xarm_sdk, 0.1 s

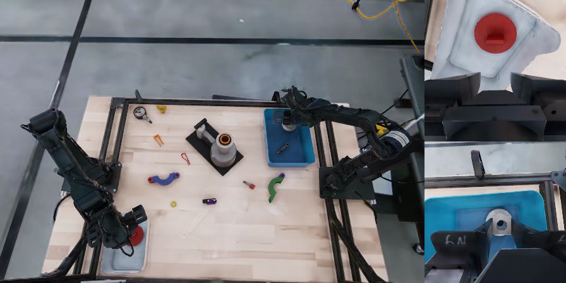R 266 -309 57, 42 -3 -91, -4 -100 1, 28. L -220 308 109, -29 -15 -94, 49 -87 -1, 38. Camera -297 23 1031, 42 1 -91, 3 -100 1
right.set_servo_cartesian([266.3, -308.9, 56.8, 179.1, -24.7, -2.0])
right.set_gripper_position(298)
left.set_servo_cartesian([-220.1, 308.0, 109.2, -179.2, 19.1, 29.8])
left.set_gripper_position(406)

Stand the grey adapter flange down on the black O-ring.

right.set_servo_cartesian([266.3, -308.8, 70.7, 179.4, -25.0, -2.2])
right.set_gripper_position(0)
left.set_servo_cartesian([-220.0, 308.2, 108.9, -179.1, 19.0, 29.8])
left.set_gripper_position(404)
